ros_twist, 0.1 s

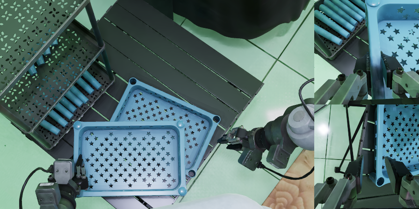R 248 -185 84, 14 48 -86, 51 71 48, 33. L 274 195 147, 62 -17 -76, -17 -98 9, 13. Camera 102 25 1334, 22 -4 -97, -19 -98 0

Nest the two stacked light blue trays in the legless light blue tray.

right_twist: {linear: {x: -0.002, y: -0.100, z: 0.069}, angular: {x: 0.01, y: -0.07, z: -0.03}}
right_gripper: {position: 0.045}
left_twist: {linear: {x: 0.000, y: 0.000, z: 0.000}, angular: {x: 0.00, y: 0.00, z: 0.00}}
left_gripper: {position: 0.000}
